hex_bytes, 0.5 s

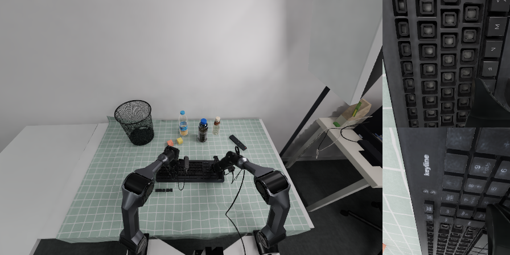R 122 879 431, -42 90 11, 9 17 -98, 0. L -105 875 418, -2 100 -3, -1 -3 -100, 25. Camera 918, 0 74 67, 100 0 0

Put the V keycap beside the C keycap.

800800800800800800FFF80380A83C807803800C0A
